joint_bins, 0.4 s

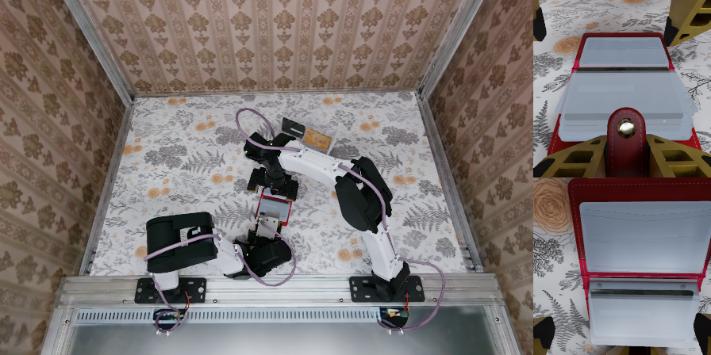R joints 47 122 99 -64 -4 60, 279 11 60, -1 9 -100, -23 -97 -8, 94. L joints -78 106 30 29 -56 -40, 199 18 18, 89 -20 -42, -23 -97 -3, 21. Camera -166 -1 954, 49 3 -87, 0 -100 -3

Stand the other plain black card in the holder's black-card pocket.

128 128 127 129 129 129 255 128 128 128 128 128 128 0
